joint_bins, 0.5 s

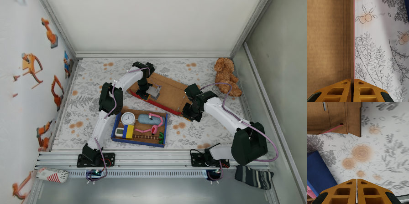R joints 26 76 54 -59 -7 53, 210 -189 100, 8 16 -98, -47 -87 -18, 0. L joints -33 143 128 -81 14 86, 372 38 38, -21 -17 -96, -88 45 11, 2. Camera -179 -1 946, 50 0 -87, 0 -100 0

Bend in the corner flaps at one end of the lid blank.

128 127 128 128 128 128 0 128 128 128 128 128 128 0
